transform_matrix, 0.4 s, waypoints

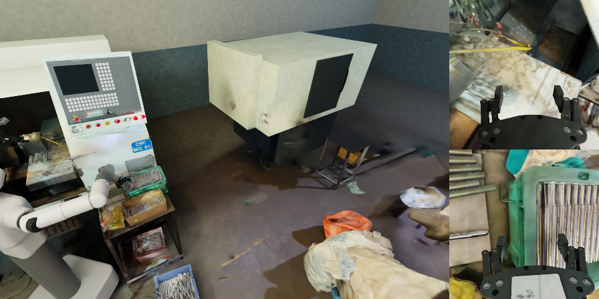R 577 -257 149, 49 0 -87, 66 -65 37, 69. L 462 329 537, 78 -21 -58, -26 -96 0, 68. Camera -393 -1307 1383, 77 21 -60, 26 -97 0
right matrix: 0.569 0.661 0.489 0.577 0.757 -0.653 0.002 -0.257 0.321 0.369 -0.872 0.149; gripper: 0.069
left matrix: 0.563 -0.265 0.783 0.462 -0.155 -0.964 -0.215 0.329 0.812 0.000 -0.584 0.537; gripper: 0.068

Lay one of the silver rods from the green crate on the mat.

right matrix: 0.568 0.661 0.490 0.589 0.758 -0.653 0.004 -0.258 0.322 0.369 -0.872 0.133
left matrix: 0.563 -0.264 0.783 0.462 -0.154 -0.964 -0.215 0.329 0.812 0.001 -0.584 0.538; gripper: 0.069
